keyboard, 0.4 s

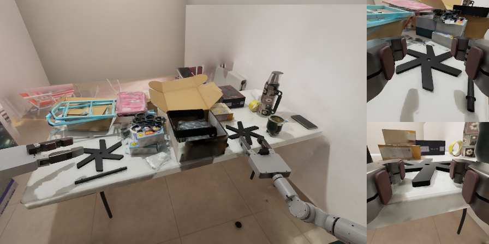R 411 646 810, -8 5 100, 100 4 8, 101. L -489 549 616, 63 27 73, 76 -2 -65, 101. Base. Camera 1364, 1 55 83, 100 -2 0

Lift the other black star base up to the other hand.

R> a1 f5 w7 x1 B 0 0 0.1
